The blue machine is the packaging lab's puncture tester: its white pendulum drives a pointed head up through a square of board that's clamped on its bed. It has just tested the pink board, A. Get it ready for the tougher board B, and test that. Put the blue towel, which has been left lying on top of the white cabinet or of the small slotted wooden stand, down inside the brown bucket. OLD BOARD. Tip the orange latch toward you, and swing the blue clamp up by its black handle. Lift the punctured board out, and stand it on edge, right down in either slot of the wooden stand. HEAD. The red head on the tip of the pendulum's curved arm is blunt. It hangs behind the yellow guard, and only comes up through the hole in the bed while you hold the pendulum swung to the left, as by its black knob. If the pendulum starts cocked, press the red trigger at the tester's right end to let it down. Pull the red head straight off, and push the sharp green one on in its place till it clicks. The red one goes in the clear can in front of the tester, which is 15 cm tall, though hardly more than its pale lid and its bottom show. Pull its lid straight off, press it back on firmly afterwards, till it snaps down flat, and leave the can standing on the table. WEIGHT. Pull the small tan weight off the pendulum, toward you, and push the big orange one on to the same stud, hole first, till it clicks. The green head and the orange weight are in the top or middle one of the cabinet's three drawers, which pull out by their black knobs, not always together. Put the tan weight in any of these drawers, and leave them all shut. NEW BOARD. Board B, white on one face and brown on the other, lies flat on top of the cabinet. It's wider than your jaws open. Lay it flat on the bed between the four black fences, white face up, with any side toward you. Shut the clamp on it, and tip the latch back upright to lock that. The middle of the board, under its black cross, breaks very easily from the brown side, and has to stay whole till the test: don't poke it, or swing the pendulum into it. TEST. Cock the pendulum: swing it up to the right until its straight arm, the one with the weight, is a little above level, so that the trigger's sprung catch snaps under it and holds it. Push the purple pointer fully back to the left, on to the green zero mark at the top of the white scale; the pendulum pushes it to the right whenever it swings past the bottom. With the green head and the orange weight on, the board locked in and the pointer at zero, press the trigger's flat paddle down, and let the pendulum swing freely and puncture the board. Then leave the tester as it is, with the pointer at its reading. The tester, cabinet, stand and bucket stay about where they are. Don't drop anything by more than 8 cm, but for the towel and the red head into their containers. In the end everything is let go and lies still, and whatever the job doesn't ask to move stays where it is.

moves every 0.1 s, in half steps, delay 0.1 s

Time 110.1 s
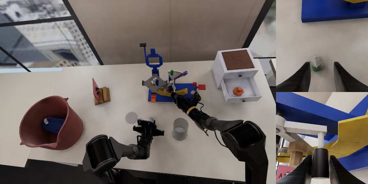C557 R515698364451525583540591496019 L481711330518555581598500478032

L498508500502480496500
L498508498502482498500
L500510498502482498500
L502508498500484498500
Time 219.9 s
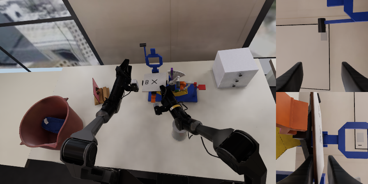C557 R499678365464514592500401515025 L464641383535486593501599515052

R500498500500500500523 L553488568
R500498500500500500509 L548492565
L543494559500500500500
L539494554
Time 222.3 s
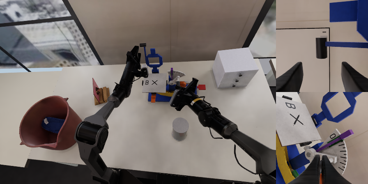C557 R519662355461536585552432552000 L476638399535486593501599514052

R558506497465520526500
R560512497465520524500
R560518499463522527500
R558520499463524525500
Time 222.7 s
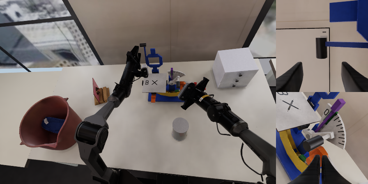C557 R529665354465548581566451557000 L476638399535486593501599514052

R557526501463526525500
R557530503464526522500
R558540511464526518500
R556548517462526519500
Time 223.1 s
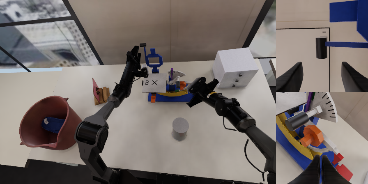C557 R538669354470559575580473554000 L476638399535486593501599514052

R556554528462528517500
R554554534463526512500
R539538525475518509500
R536532528478516505500
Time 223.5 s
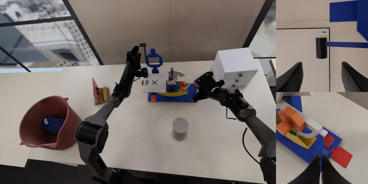C557 R547678359475571566589491544000 L476638399535486593501599514052

R532526530482514502500
R530524531484514502500
R529524525486512502500
R522518517488508501500
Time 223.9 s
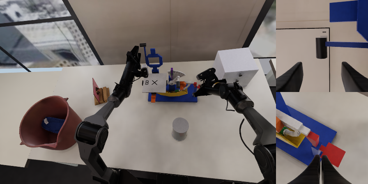C557 R552682364479577560593496537000 L476638399535486593501599514052

R518514516490508501500
R516510514492506499500
R516510514494506499500
R518510512494504499500
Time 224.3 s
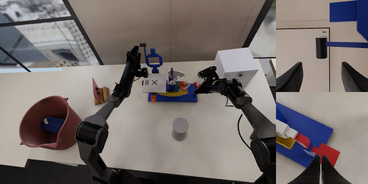C557 R554684366481579558594499534000 L476638399535486593501599514052

R518510512494504501500
R516510512494506501500
R513506510496504500500
R509504505
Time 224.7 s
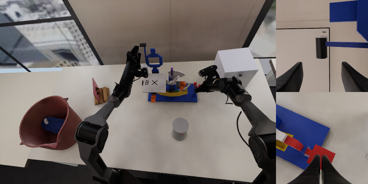C557 R556686368482581556595500531000 L476638399535486593501599514052

R506500503
R506500501
R506500501
R506500501
R504500502
hold
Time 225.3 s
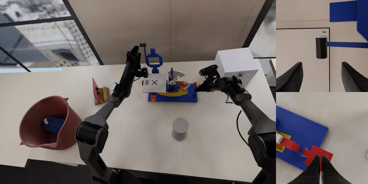C557 R556687369482581556596500530000 L476638399535486593501599514052

hold
hold
L508496519
L517492538
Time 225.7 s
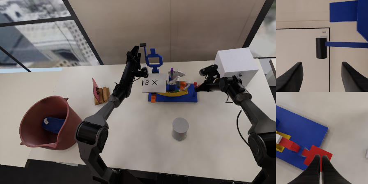C557 R556687369482581555596500530000 L476638399535486593501599514052

L520490546
L517496544500500498500
L512502535
L509502527
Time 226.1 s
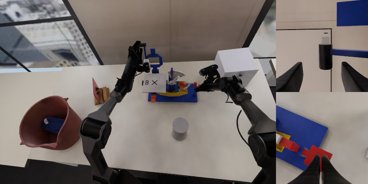C557 R557687369483581555595500530000 L479636405535485593502599515052

L506502519
L506502513
L503502510
L503504508
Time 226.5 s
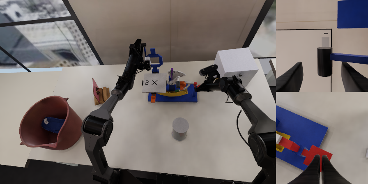C557 R557687369483581555595500530000 L480636408535485593502599515052

L501504506
L500504504
L500504504498500498460
L500504504498500498460
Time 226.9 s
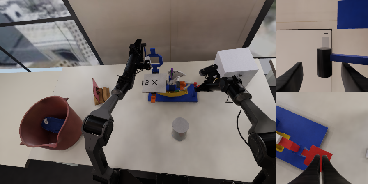C557 R557687369483581555595500530000 L480636408535485593502599515044

L500504504498500498463
L500500502500500498482
L500498500500500498483
L500498500500500498483
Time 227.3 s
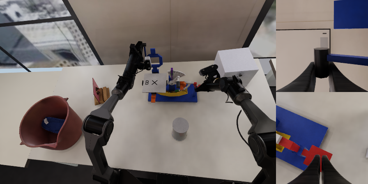C557 R557687369483581555595500530000 L480637409535486593502599514018

hold
L497498478496500500490
L495496454492500501490
L491502429486500502490
L490508415482500502490
L492508434486500502490
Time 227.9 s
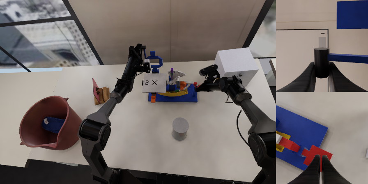C557 R557687369483581555595500530000 L479636402535490593501599510018

L492516434486500502490
L491522427486500502490
L493522438488500501490
L493530438486500502490
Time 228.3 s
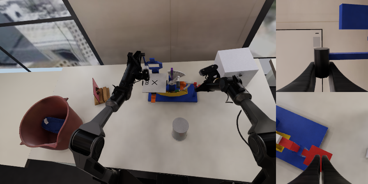C557 R557687369483581555595500530000 L478638391534497594500600503018

L492538431484500502490
L493534442486500502490
L493542442484500502490
L492552436482500502490
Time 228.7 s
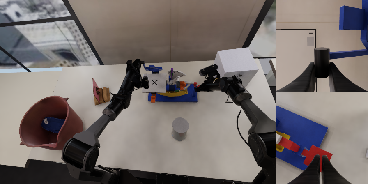C557 R557687369483581555595500530000 L477641381534503594500600497018

L494546448486500502490
L494554448484500502490
L493564444482500502490
L494558452484500502490
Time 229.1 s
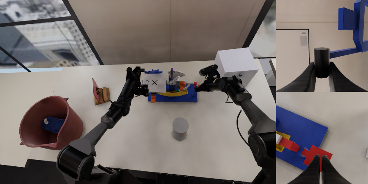C557 R557687369483581555595500530000 L476647373534509594499600491018

L495566454484500502490
L495576454482500502490
L495566462484500502490
L496576464482500502490
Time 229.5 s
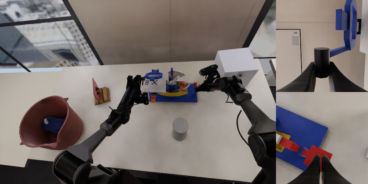C557 R557687369483581555595500530000 L475654366534515593498599485018

L496586464480500502490
L496580468482500502490
L497582474482500502490
L498580480482500502490
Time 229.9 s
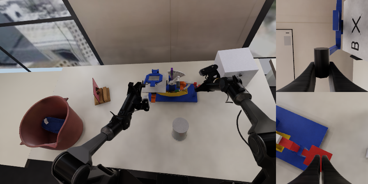C557 R557687369483581555595500530000 L474662362534520592498598480018

L498576484482500502490
L498570486484500502490
L499556492486500502490
L500546496490500501490
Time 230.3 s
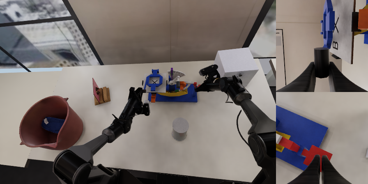C557 R557687369483581555595500530000 L474671359533526591497596474018

L500534498494500501490
L500530500
L500522502498500500490
L500518502
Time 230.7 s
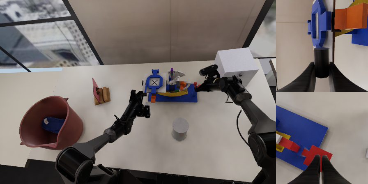C557 R557687369483581555595500530000 L474677357533531589496595468018

L500514502500500500490
L500512502
L500512502
L500512502
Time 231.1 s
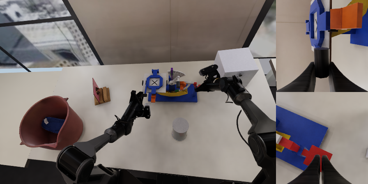C557 R557687369483581555595500530000 L474678357533531589496595468018

L500512502
L500512502
L500512502
L500512502
L500512502
L500512502
L500512502
L500512502
L500512502
L500512502
L500512502
L500512502498500500527
L500512502498500500527
L500512502500502500520
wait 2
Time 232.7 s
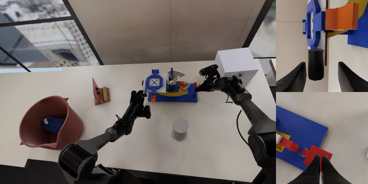C557 R557687369483581555595500530000 L474679358533532589498594467043

hold
L496504498
L487496477
L481490458
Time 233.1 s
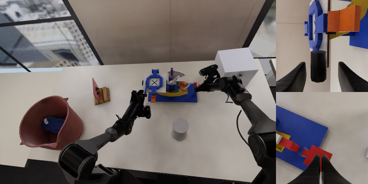C557 R557687369483581555595500530000 L474679358534531589497595468044

L489490445496502502500
L499496442494504501500
L526518445493510495460
L544538448495514491460
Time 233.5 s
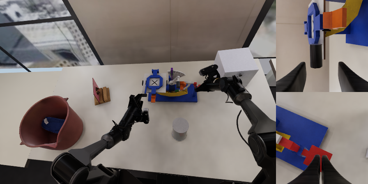C557 R557687369483581555595500530000 L473678350535532588496594467036

L547536458499514488472
L547538470499514492491
L547538476500516496500
L543530491498514500500
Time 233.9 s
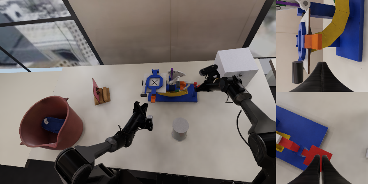C557 R557687369483581555595500530000 L479684344543532585498594466000

L534522502498510500500
L526510515
L525498525
L522492530
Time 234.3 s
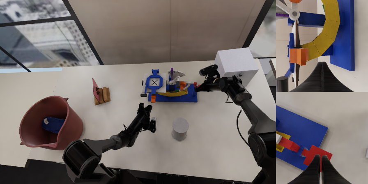C557 R557687369483581555595500530000 L484689344547534582495593464000

L520492530
L513484521
L509474509
L507466505
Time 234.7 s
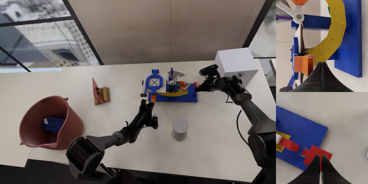C557 R557687369483581555595500530000 L487688348547533582496594465000

L505454509
L504452518
L503448526
L503452528
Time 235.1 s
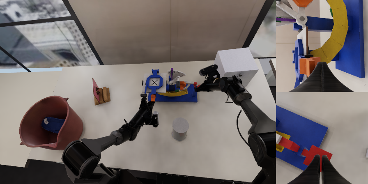C557 R557687369483581555595500530000 L488684349548535581494593463000

L505456524
L505464522
L504466520
L504470516
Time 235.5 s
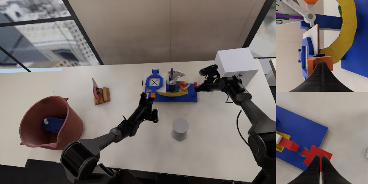C557 R557687369483581555595500530000 L488681352547535581495593463000

L503476510
L503478506
L503478506
L503478506
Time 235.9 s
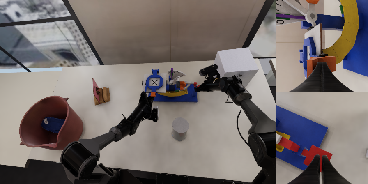C557 R557687369483581555595500530000 L488680353547535581494593463000

L503478506
L503480506
L502482504
L502484502
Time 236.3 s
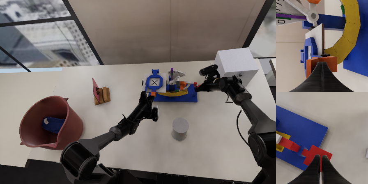C557 R557687369483581555595500530000 L488679354547535581495593463000

L502488502
L502490502
L502490502
L502490502
L502490502
L502492502
L500492502
L500492502
L500492502
L500492502
L500492502
L500492502
L500494502
L500494502
L500494502
L500494502
L500494502
L500494502
L500494502
L500494502
L500496502
L500496502
L491498479
L482500454
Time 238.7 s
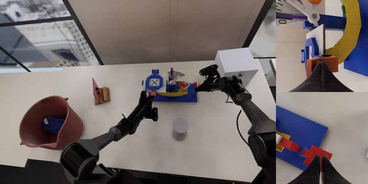C557 R557687369483581555595500530000 L488679353547535581495593463000

L463494440502498502500
L446496438497494504500
L445526442487494510500
L445562446474492517540
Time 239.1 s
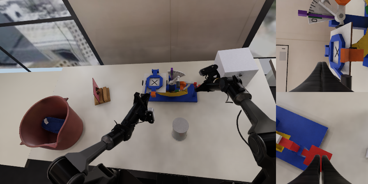C557 R557687369483581555595500530000 L483664348547519586503597478000

L448576456468492520540
L453578461468492520540
L463582464468494520528
L470584467468496518514
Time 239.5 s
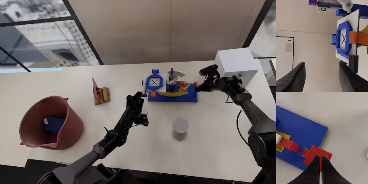C557 R557687369483581555595500530000 L475659344541518589503598479050

L480588470468500518505
L488588471468502516500
L490588471470504516500
L490588471469504514500
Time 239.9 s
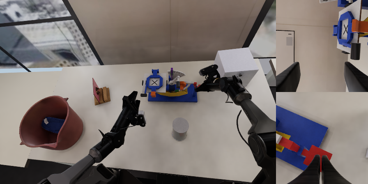C557 R557687369483581555595500530000 L471657342537518591502598479059

L492586471469504514500
L492586471469504514500
L499590474467506514500
L505592475467508512500
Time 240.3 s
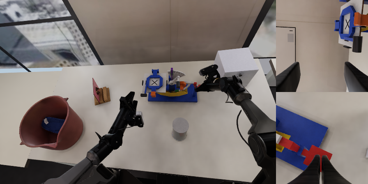C557 R557687369483581555595500530000 L468656341534518592502598480059

L511594476467508512500
L511592476469508512500
L511590476469508512500
L512590478469508512500
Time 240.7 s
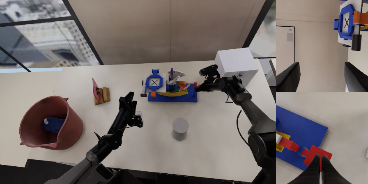C557 R557687369483581555595500530000 L467657341534520592502598479059

L512578480473508511500
L510558487479506509500
L507536491487504506500
L505518495492502503500
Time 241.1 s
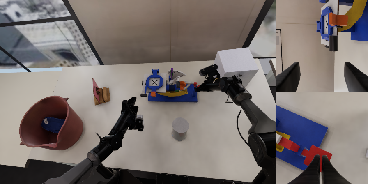C557 R557687369483581555595500530000 L468666339536530588497595469059

L502506498
hold
hold
hold
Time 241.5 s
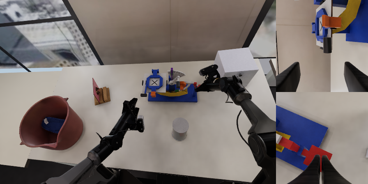C557 R557687369483581555595500530000 L468668338536533587496594466059

hold
R500514502
R498528504
R498528504
R498532500
R498530498
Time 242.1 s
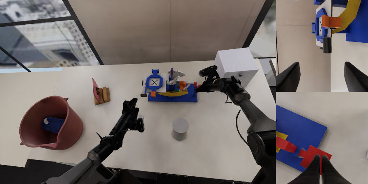C557 R557690369483581556595499530000 L468668338536533587496594466059

R496526498
R496518498
R496518498
R496520498
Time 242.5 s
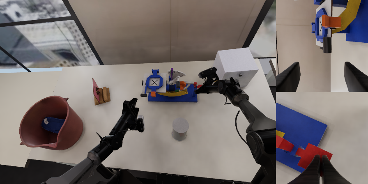C557 R557692369483581556595499530000 L468668338536533587496594466059

R496524498
R496528497
R495532495
R495530493
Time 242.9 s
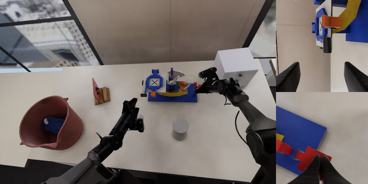C557 R557692370483580558595499530000 L468668338536533587496594466059

R497530490
R497530488494500499500
R497530488494500499500
R497530488494500499500
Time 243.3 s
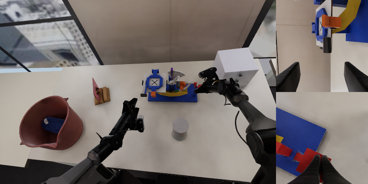C557 R557692371483579559595498530000 L468668338536533587496594466059

R496530486492500501500
R497526488492500501500
R497524488492500499500
R497520488494500499500
